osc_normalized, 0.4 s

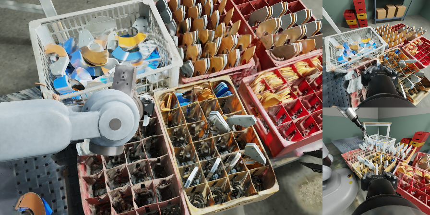R 325 -394 260, 45 69 -57, 84 -54 0, 30. L 491 27 319, 56 -15 -82, -25 -97 1, 11. Camera 114 0 987, 47 -3 -88, -6 -100 0

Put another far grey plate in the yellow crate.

[0.000, 0.000, 0.000, 0.000, 0.000, 0.000, 0.41, -0.108, -0.662, -0.056, 0.023, -0.011, -0.341, 1.00]
